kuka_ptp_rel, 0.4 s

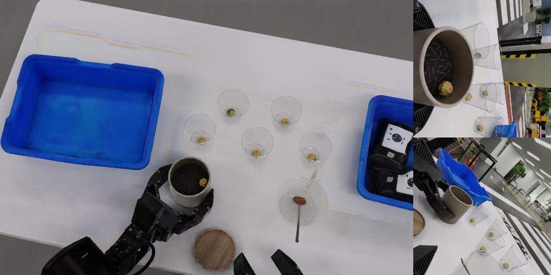R joints 5 -50 60 -115 -65 -23 -10, 320 -28 122, 73 63 -28, 32 -67 -67, 100. L joints 3 32 -37 -89 25 -7 8, 460 118 28, 86 -39 -34, -41 -91 0, 89. Camera 149 24 1138, 34 8 -94, 22 -98 0

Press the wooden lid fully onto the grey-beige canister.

R: PTP_REL {A1 -8.54, A2 0.58, A3 2.12, A4 7.69, A5 17.57, A6 8.22, A7 9.50}
R: GRIP(103.7)
L: GRIP(47.3)
